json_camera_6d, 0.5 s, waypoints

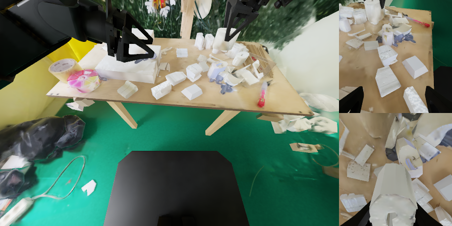R 188 -256 306, -10 47 87, -13 87 -48, 39. L -56 -183 259, 90 11 42, 13 86 -50, 70. Base. Camera 277, 0 -50 -87
{"right": {"position": [0.188, -0.256, 0.306], "rotation": [0.987, 0.156, 0.024, -0.125, 0.866, -0.484], "gripper": 0.039}, "left": {"position": [-0.056, -0.183, 0.259], "rotation": [0.409, -0.507, -0.759, 0.130, 0.856, -0.501], "gripper": 0.070}, "base": [0.000, 0.000, 0.000]}

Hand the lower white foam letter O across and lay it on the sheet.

{"right": {"position": [0.075, -0.213, 0.283], "rotation": [0.995, 0.021, 0.099, 0.031, 0.867, -0.498], "gripper": 0.034}, "left": {"position": [-0.056, -0.183, 0.259], "rotation": [0.410, -0.506, -0.759, 0.130, 0.856, -0.501], "gripper": 0.069}, "base": [0.000, 0.000, -0.001]}
